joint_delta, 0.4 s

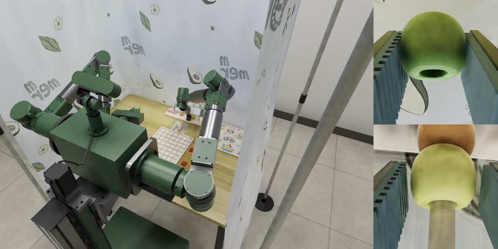R joints 13 103 -41 -68 66 46 -84, 654 -36 56, 70 10 -71, -15 99 -1, 35. L joints -23 97 52 -140 -44 108 9, 453 229 124, 91 25 -34, -26 97 1, 26. Camera -395 -529 997, 66 34 -67, 46 -89 0

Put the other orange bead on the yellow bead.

R532506504412472536585497 L500500500500500500500488
